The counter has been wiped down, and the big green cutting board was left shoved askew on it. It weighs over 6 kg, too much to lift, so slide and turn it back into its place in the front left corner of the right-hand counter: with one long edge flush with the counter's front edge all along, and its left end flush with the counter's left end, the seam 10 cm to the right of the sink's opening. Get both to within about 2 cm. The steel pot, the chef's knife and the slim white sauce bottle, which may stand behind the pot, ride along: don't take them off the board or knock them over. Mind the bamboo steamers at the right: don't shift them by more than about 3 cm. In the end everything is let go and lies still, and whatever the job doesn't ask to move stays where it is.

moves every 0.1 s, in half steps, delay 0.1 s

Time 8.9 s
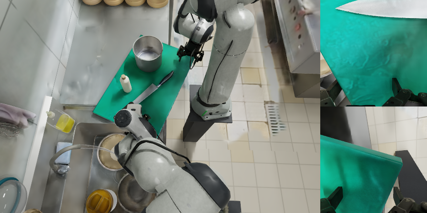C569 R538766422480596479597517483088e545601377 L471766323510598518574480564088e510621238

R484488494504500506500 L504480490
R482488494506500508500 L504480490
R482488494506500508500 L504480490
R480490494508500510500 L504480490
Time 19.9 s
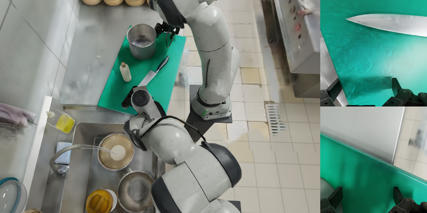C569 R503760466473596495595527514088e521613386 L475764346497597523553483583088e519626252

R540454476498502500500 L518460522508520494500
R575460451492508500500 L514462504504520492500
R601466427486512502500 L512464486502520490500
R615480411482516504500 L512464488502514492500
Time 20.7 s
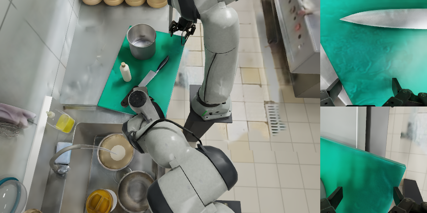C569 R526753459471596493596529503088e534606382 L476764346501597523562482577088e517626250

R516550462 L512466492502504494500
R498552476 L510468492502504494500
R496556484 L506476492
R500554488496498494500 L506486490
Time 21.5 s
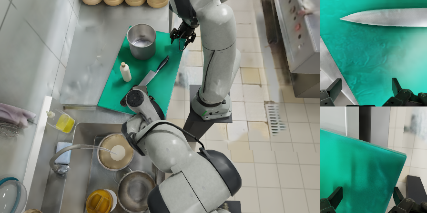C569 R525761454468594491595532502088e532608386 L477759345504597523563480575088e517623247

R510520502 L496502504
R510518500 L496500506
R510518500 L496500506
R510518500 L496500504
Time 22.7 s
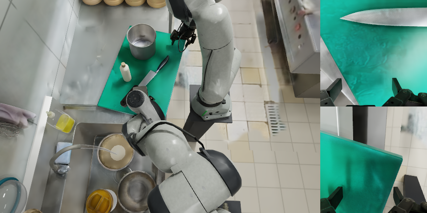C569 R527765454471595490596529502088e528611388 L477759344504597523563480575088e517623247

R498494500
R498494500
R498494500
R498496500
R498496500
R498496500
R498496500
R498496500
R498496500
R498496500
R498496498
R498496498
R498496498 L498510496498498500500
R500500498 L496520492
R500506498 L496534494
R500512498 L496544496
R498518496 L498548502
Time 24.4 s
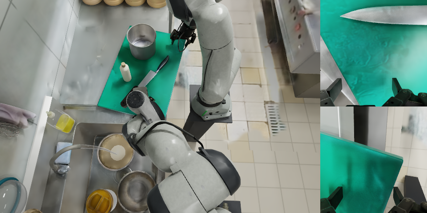C569 R527765455470595490595530502088e529611388 L478761344504597523563480575088e517623247

R498522496 L498544508
R494528496500500498500 L498536516
R492534498500498498500 L496528524502498502500
R480536498500498500500 L498530530
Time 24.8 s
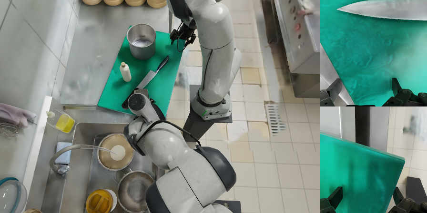C569 R526765455468594492595532501088e529611389 L478766344504597523562480576088e516626249

R466538500498496502500 L500530536504500502500
R452536499496494504500 L501532542
R440534501496494506500 L503530552506500502500
R430532507496492508500 L503528564508500502500
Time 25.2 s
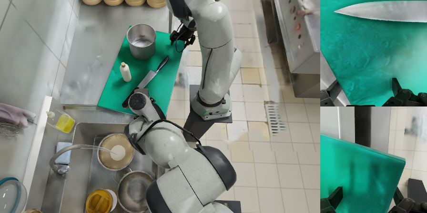C569 R525767455467594493594533501088e528612390 L478766345503597524562479575088e516626250

R418530513496492510500 L505526574510500502500
R414530519496490508500 L505530578510498502500
R410530525498488506500 L505528584510496504500e495550542
R402532531498486506500e448544523 L505528590510494504500
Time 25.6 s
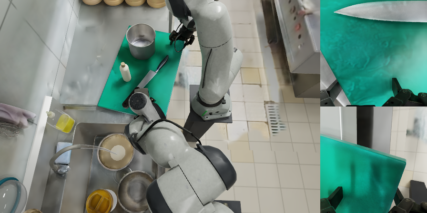C569 R524768456465594494594535501088e528613391 L478766345503597524562479576088e516627250

R394534539498484506500 L505526596512494504500e499554548
R394538539498484504500 L505530598512492504500
R404542531496486502500 L505534594510492504500
R412546521496486502500e442552525 L503532588510492504500
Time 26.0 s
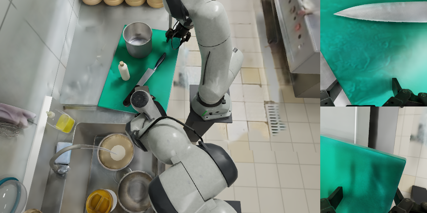C569 R518768462464593496593536506088e526614392 L478766349501597525560479578088e517628252

R406550525496486502500 L503536594510490504500e499562552
R402552529496484502500e434562529 L501538596510490504500
R390558533496482502500e428568533 L501542604510488504500e501570560
R384564537496480502500 L501544608510486504500
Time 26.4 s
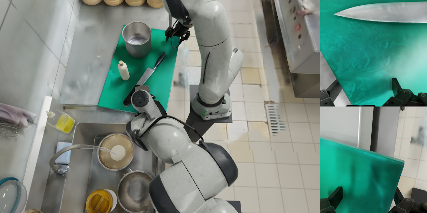C569 R518767464464593497593536507088e526615393 L478766350500597526559479578088e518628253

R500500500500500500500 L500500500500500500500
R500500500500500500500 L500500500
R498502498 L502500498
R494502496 L502498496
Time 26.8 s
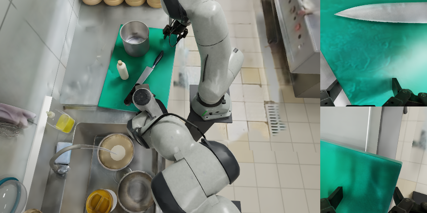C569 R514767468463593498593537510088e524616394 L479766352499597526556479580088e519628254

R496504494 L502496494
R496506494 L502494494
R498506494 L502494492
R498506494 L502494492
R498506492492494492500 L502494498498500500500
R498508488486488484500 L502496502494498502500
R486512490486488486500 L502496514498498502500
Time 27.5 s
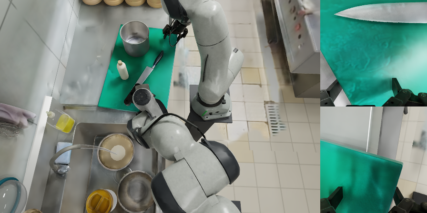C569 R514767468464593497593536511088e524616394 L479766352499597526556479580088e519628254

R474514492488492490500 L502496526500498502500
R460518496490494498500 L502496540504500502500
R448518495490496500500 L501494552506502504500
R436520497492494502500 L503494564508502504500
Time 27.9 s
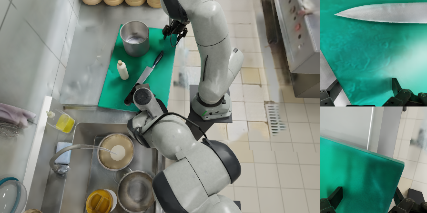C569 R514767467467594495593534513088e524616394 L478766352498597526555480581088e520628254

R424520501492494504500 L503494576512502504500
R420520505492494504500 L501494580512500504500
R418518509494494506500 L501494584512500504500
R418520511494494504500 L499496584512498504500
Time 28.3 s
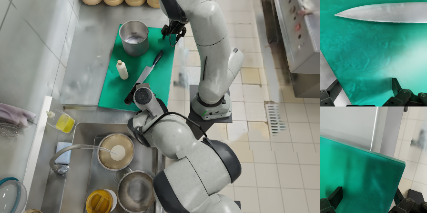C569 R512768469467594494593534514088e523617395 L479766353498597526555480581088e520629255

R422524509494494504500 L499498584512498504500
R422526511494494504500 L497496588512496506500e504538534
R416526515494492504500e464538518 L497500590512494506500
R412528521496492504500 L497500594512496506500
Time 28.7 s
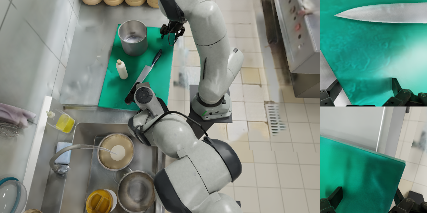C569 R510768470467594494593534515088e522618395 L479766354497596526554479582088e521629256

R414522521496492504500e462538516 L497500596512498506500e502546538
R410524525496492504500 L495504600512496506500
R412522525496492504500 L495504600512496506500e502552540
R408516527496490502500e462538514 L493506604512496506500
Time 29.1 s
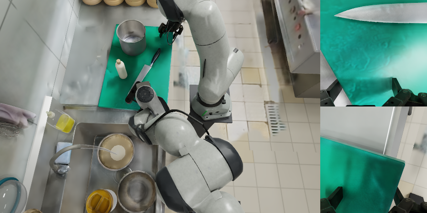C569 R508768472466594495592534517088e521619396 L479766355496596526552480583088e522629257

R404518531498490502500 L493506606514498506500
R410520527498492502500 L491502608514498506500e499556542
R416524523496492502500 L491508604512496506500
R500500500500500500500 L500500500500500500500
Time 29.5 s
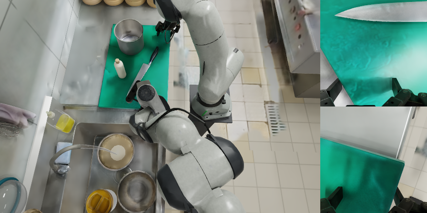C569 R503768476466594495592535521088e520621397 L479766357494596527550479584088e523630258

L500500500
L502500488
L502500488
L500500498498496500500
L498504508496490498500
L498502524500490500500
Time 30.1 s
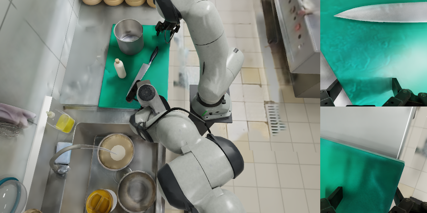C569 R503768476466594496591535521088e520621397 L479766357494596527550479584088e523630258

L496504540502494500500
L495506552506498502500
L495506566510500502500
L495506576512502504500
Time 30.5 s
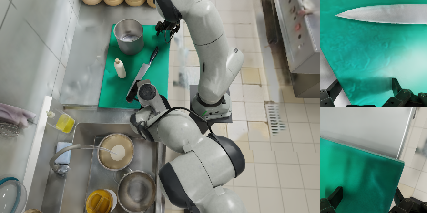C569 R503768476466594496591535521088e520621397 L479766358493596527548480585088e524631259

R500502496 L495504586514502504500
R500502496 L495502594516502504500
R500502496 L495500600516502504500
L495498606516502506500
L495496612518502506500
L495492616518502506500
L497488622518504506500e500554538
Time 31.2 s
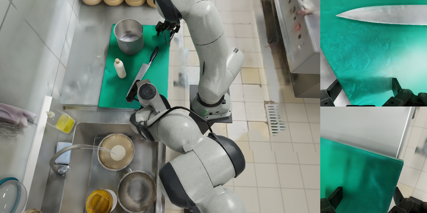C569 R503768476466594495592535521088e520621397 L479766358493596526547480586088e524631259

L494486626518502506500
L496484630518504508500e502556540
L496482632518504508500e501558542
L496486634520504508500
